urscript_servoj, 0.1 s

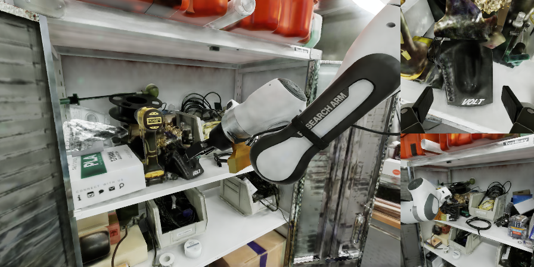R joints -6 11 17 -129 -23 194 13, 688 189 73, 75 28 -60, 35 -94 -1, 89. Camera 162 448 275, 86 -45 -22, -46 -89 1
servoj([-0.1133, 0.1958, 0.3002, -2.2501, -0.4078, 3.3779, 0.2233])
rq_move(0)

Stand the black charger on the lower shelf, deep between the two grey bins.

servoj([-0.1366, 0.2033, 0.3202, -2.2395, -0.4247, 3.3682, 0.2252])
